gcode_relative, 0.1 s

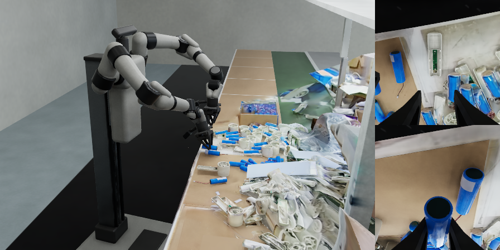R 405 62 59, 37 -1 -93, 0 100 -1, 21. L 378 188 141, 0 0 -100, -1 100 0, 36. Camera 926 -1647 823, -33 88 -34, 94 35 0

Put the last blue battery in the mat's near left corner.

T1 G91 G1 X-0.5 Y-0.7 Z-6.0 A-0.1 B0.2 C0.3 S10.0
T2 G91 G1 X0.0 Y0.0 Z0.0 A0.0 B0.0 C0.0 S37.6
